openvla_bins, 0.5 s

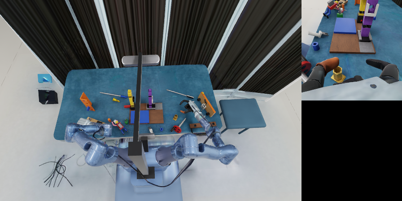R 240 58 1253, -92 16 36, 0 -91 41, 49, tips 1 96 119, -9 136 137, -13 79 74, -29 85 66, -47 88 59. L -489 194 1249, 10 25 96, -94 -30 17, 49, tips -1 96 121, 14 140 136, 23 76 91, 36 82 76, 55 87 71. Camera 1265, -1 -48 -88

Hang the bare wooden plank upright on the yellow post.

128 128 128 128 128 128 140 128 128 128 128 128 128 128 128 128 128 128 128 128 128 128 128 137 144 128 128 128 138 128 128 128 128 128 128 128 128 128 128 128 128 128 128 128
